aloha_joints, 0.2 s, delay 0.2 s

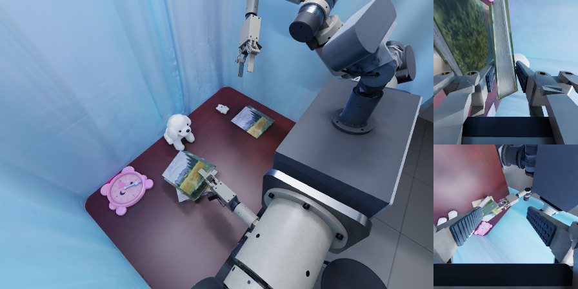R joints -125 -110 71 -42 77 -115 -40, 377 -176 402, -41 66 -63, -65 27 71, 68. L joints 110 108 106 107 24 -7 85, 316 146 131, 95 -16 -27, 28 4 96, 31. Camera 76 353 821, 35 -43 -83, -77 -64 0
[1.915, 1.877, 1.854, 1.875, 0.419, -0.115, 1.476, 0.41, -2.186, -1.924, 1.231, -0.734, 1.336, -2.012, -0.691, 0.91]

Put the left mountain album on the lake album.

[1.905, 1.875, 1.845, 1.855, 0.415, -0.113, 1.473, 0.27, -2.191, -1.947, 1.177, -0.786, 1.289, -1.979, -0.695, 0.80]
